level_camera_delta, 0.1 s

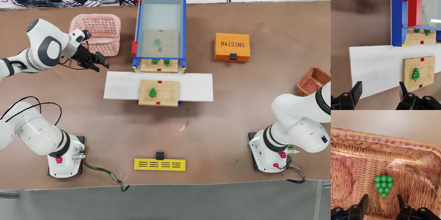R 904 1207 552, 0 100 0, 81 0 -59, 51. L -315 1000 627, 53 85 -2, 85 -53 -3, 66. Camera 1267, -1 93 38, 100 1 0

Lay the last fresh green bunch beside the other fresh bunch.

R508518509500499500499 L500500500500500500499
